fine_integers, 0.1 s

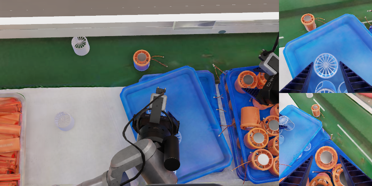R 441 -290 200, 38 55 -75, 82 -57 0, 66. L 374 -29 109, 66 -11 -74, -17 -99 0, 65. Camera 141 29 1126, 28 -1 -96, -2 -100 0
44075,-28952,19962,-23595,-12270,-8981,6628,37438,-2917,10890,28674,-2496,11047,6537

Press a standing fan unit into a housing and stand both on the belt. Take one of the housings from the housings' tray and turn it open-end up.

44061,-28971,19302,-23661,-12180,-9004,3764,37401,-2791,9887,28663,-2556,10997,3770
